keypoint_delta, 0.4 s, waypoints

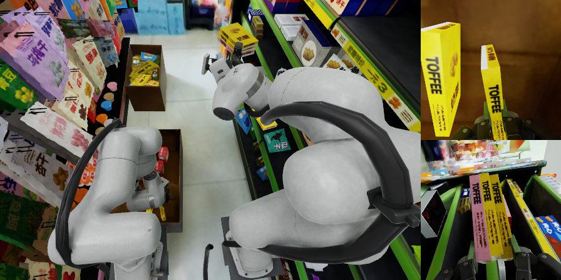R 142 475 740, 21 0 98, 0 -100 0, 49. L -225 1299 347, 4 98 -17, 96 1 27, 17. Camera 1383, 5 84 55, 100 -6 0

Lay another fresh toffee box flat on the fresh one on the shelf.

R500500500500461500500539500 L504450505480500496513500506
